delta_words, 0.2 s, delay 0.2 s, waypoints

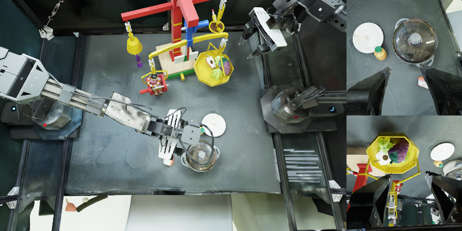R 248 601 421, -35 93 -13, 36 0 -93, 52. L 38 688 119, 56 83 -8, -22 5 -98, 48. Camera 828, 0 96 29, 100 0 0

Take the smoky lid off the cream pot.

R right 0 tipaway 0 close 1 L right 18 up 3 near 21 tipnear 2 cw 3 tipleft 1 close 1
